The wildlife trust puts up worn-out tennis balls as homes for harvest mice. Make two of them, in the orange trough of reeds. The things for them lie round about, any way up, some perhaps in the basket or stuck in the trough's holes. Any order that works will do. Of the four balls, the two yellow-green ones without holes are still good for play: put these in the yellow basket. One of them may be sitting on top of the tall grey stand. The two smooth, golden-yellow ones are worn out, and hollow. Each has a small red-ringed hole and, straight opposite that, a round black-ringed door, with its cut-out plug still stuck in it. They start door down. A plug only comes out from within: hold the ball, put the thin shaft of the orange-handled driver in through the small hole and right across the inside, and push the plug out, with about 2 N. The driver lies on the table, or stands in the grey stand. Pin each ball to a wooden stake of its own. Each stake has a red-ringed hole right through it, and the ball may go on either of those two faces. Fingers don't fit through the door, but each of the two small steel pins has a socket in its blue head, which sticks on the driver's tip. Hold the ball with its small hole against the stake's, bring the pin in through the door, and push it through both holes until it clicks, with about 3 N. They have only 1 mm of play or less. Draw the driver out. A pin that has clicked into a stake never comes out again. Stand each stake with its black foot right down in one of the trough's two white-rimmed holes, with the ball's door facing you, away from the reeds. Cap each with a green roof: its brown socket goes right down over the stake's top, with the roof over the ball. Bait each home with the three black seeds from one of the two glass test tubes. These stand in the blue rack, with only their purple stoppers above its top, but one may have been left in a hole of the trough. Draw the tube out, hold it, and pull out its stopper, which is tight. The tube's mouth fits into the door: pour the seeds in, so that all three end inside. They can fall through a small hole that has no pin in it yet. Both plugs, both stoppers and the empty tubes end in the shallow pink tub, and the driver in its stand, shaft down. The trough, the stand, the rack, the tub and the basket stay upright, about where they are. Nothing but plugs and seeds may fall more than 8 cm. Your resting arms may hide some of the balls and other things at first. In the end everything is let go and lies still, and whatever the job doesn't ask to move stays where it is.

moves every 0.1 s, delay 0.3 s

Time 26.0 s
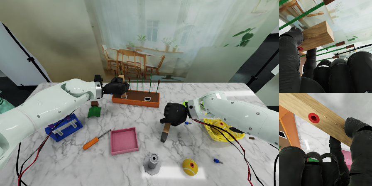C547 R539637321493598484592500461023e602554250 L478611369511534593599497489024e418561261

hold
hold
hold
hold
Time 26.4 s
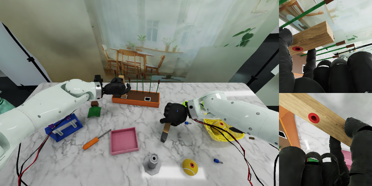C547 R539637321493598484592500461023e602554250 L478611369512534593599497489044e417561260

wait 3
R496495507508499497490 L499495489
R491490514515498495490 L497491477
R487486515518497495490 L496491470
R487486515518497495490 L497491469
R488486514518497495490 L499495481
R488487515518497495490 L500499493
R488488514518497495490
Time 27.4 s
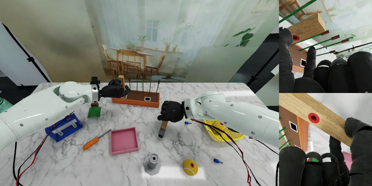C547 R536634327500600505593502464023e603553249 L477608361511534593599497489044e408561255

R487488514517497495490
R487489513517497495490
R487489514518497495490
R487489514517497495490
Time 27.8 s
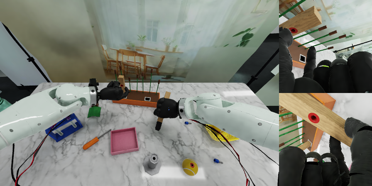C547 R532628334507594532595504468023e604553248 L477607358512534593599497488044e405561253

R487489514517497494490
R487489514518497495490
R486489514518497495490
R488491515517498495490
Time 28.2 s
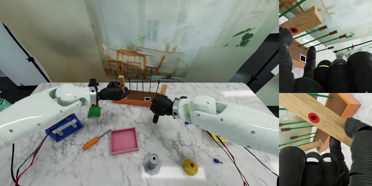C547 R528623341513581557596504473023e602554249 L477607358512534593599497489044e405561252

R488491515517498495490
R489491515517498494490
R488491516517497494490
R489492517518497495490
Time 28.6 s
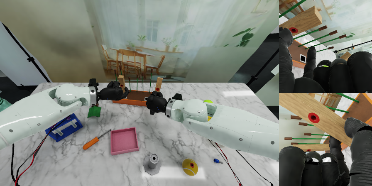C547 R523617348516562577597503477023e599555252 L477607358512534593599497489044e405561252

R490492518518498495490
R494498510509499497490
R494500508508499497490
R494497511511499496490
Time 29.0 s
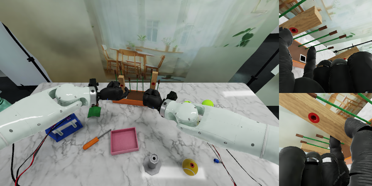C547 R518612355516537591598501482023e593558255 L477607358512534593599497489044e405561252

R493499511510499497490
R497500507506499498490
R499504505
R499505505
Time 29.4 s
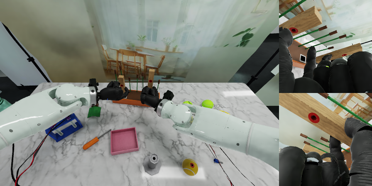C547 R516611360516522596599499484023e588560257 L477607358512534593599497489044e405561252

R497505505
R498506505
R499506505
R499505504
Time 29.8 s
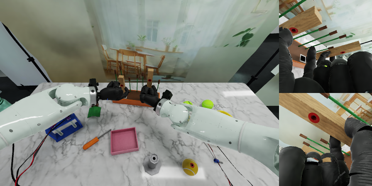C547 R515612362516519597599498484023e585561259 L477607358512534593599497489044e405561252

R499503502
hold
hold
hold
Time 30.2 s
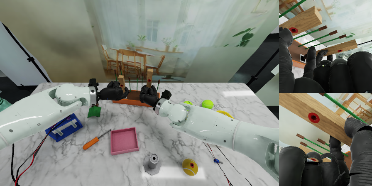C547 R515614364516519597599498484023e583562259 L477607358512534593599497489044e405561252

R499503499
R499506499
R500507499
R500507500
R500508500
